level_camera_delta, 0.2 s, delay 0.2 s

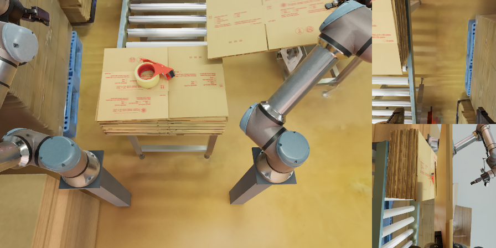R 569 718 847, -97 23 -7, -22 -97 -5, 7. L -496 624 655, -2 87 49, -100 0 -3, 87. Camera 1898, 1 91 42, 100 -1 0

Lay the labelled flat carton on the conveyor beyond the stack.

R342559620500497512493 L500500500500500500501
